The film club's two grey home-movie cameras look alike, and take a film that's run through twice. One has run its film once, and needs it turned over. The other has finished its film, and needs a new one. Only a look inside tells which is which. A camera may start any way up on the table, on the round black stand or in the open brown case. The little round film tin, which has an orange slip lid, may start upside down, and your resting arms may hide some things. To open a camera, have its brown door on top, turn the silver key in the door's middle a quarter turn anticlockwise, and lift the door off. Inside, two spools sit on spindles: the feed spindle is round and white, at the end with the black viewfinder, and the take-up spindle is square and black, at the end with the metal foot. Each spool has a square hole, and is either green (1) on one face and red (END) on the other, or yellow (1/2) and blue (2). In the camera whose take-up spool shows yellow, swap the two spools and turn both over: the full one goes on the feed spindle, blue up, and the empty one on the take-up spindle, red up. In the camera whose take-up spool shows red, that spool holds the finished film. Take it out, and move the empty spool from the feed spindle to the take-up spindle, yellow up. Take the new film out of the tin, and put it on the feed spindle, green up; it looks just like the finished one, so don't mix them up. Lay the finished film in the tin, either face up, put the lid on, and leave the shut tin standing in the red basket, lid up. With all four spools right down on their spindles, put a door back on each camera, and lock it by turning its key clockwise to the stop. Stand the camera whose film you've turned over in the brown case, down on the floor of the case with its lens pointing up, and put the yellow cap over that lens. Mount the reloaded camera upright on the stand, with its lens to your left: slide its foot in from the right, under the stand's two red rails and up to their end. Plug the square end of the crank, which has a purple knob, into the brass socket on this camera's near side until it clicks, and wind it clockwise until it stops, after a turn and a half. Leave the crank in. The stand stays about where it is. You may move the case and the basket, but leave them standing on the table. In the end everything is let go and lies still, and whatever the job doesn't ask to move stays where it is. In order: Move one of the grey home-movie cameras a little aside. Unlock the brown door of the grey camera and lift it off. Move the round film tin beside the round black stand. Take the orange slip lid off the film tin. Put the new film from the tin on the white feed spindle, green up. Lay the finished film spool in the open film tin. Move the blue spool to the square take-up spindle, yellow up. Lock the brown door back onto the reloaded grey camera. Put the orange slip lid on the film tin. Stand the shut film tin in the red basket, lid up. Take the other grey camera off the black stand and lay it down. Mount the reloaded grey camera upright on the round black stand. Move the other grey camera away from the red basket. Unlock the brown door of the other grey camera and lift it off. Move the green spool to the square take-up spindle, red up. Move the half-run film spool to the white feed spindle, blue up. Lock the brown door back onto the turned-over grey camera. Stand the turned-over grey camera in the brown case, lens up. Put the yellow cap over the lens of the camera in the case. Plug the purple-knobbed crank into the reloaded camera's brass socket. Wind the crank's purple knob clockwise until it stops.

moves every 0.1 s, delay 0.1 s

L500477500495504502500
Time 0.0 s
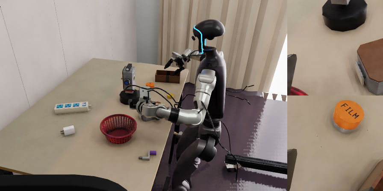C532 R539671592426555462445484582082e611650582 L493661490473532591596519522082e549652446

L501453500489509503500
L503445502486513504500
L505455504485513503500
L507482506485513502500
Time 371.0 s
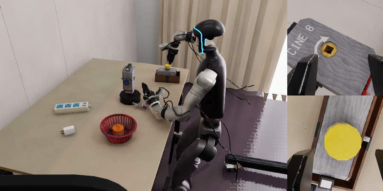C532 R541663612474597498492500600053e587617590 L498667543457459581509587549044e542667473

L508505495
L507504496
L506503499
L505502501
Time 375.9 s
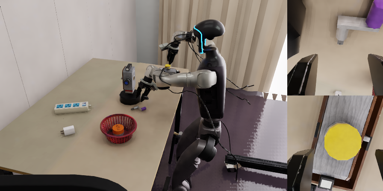C532 R541663612474597498492500600054e587617590 L492683527459588475556502417044e522634496

L495503499497498501500e502493509
L496504499497497500500e502493510
L496501497498497501500
L495499498500497501500
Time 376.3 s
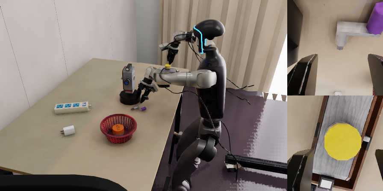C532 R541663612474597498492500600054e587617590 L492686527460587471556498417044e523634499

L494495499501498502500
L494494500501498502500
L495494500501498502500
L495494500501498502500
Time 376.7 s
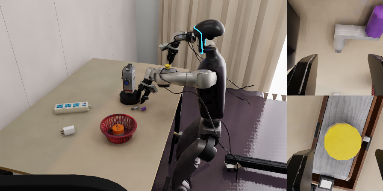C532 R541663612474597498492500600054e587617590 L492686527460587471556498417044e523634499

L496495500
L497496500
L498498500
hold
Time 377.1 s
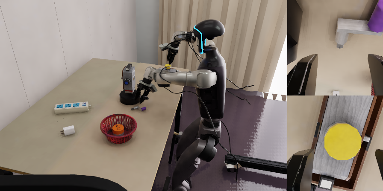C532 R541663612474597498492500600054e587617590 L491685527460587471557499418044e523633499

hold
hold
hold
L496507496499503499488
L493513493498506498488
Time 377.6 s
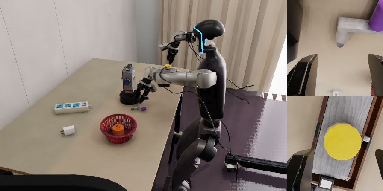C532 R541663612474597498492500600054e587617590 L491685526459587471557500418040e523634499

L492517491497507497493
L494515493497506498500
L496513495499503498500
L497513496
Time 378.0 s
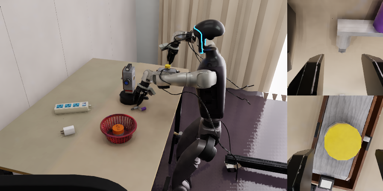C532 R541663612474597498492500600054e587617590 L488689524459587472552497414033e523635497

L498512496
L499512497
L499511498
L499512498e502502504
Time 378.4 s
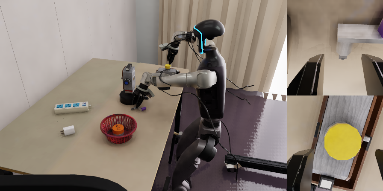C532 R541663612474597498492500600054e587617590 L487692524460587473552497415033e523637497

L500510498
L501508497
L501504499
L501503500
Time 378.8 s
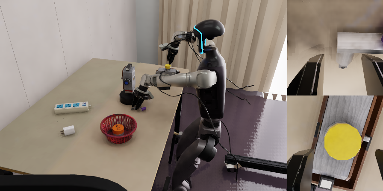C532 R541663612474597498492500600054e587617590 L486694523460587473552497415033e524637498

L502502500
L502502500
L502502500
hold
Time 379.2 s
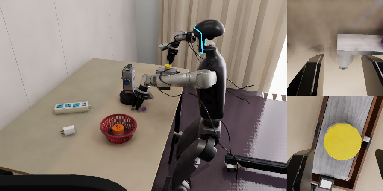C532 R541663612474597498492500600054e587617590 L486694523460587473551497414033e524637498

hold
L500501500499501500467
L500501500499501500467
L500501499500500500481
